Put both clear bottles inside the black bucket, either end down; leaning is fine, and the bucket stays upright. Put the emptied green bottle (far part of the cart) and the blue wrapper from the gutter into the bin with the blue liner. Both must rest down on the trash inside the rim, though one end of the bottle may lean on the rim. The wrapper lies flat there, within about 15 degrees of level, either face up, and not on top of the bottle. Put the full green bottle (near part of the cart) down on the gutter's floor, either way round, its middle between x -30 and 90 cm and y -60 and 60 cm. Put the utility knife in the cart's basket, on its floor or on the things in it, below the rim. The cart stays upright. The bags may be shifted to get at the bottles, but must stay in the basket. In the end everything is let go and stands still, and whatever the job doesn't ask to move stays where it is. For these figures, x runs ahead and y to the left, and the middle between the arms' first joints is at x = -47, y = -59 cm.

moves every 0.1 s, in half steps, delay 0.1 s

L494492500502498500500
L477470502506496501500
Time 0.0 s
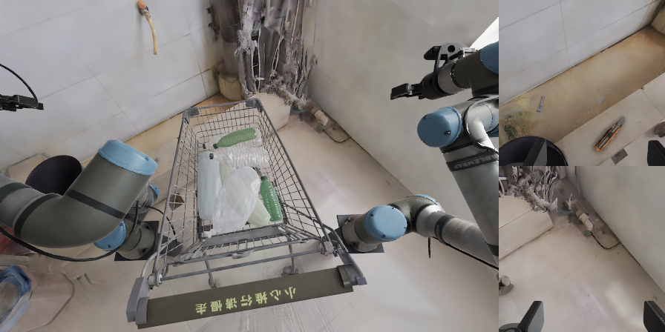C564 R629649383501587549600500498088 L316647381499587549600499503088

L448436503514490503500
L419400502523484508500
L394366495530478512500
L375334487535476517500
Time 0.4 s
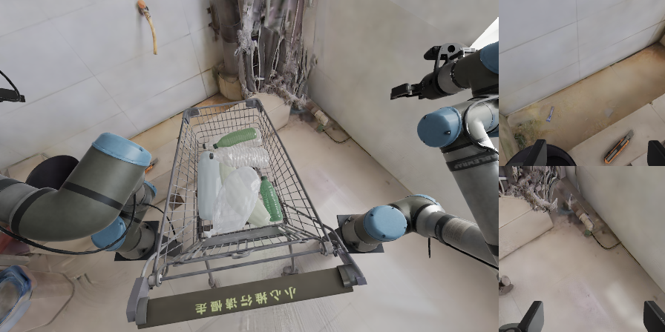C564 R629649383501587549600500498088 L303632381491581559599502512088

L360302468538474520500
L354278448541472525500
L354256425542472529500
L367242406541472535500
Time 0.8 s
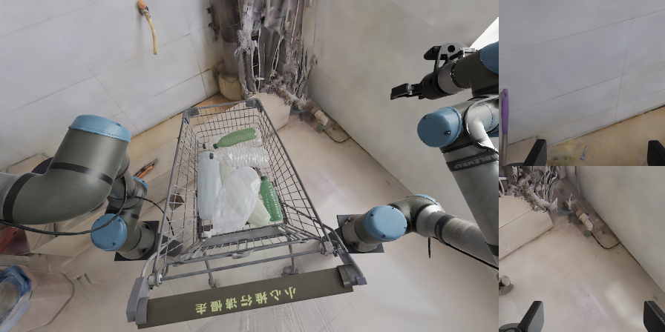C564 R629649383501587549600500498088 L281599375473564572596510528088

L383232385537474541500
L410228369534474546500
L437234360529478549500
L470242360524480552500
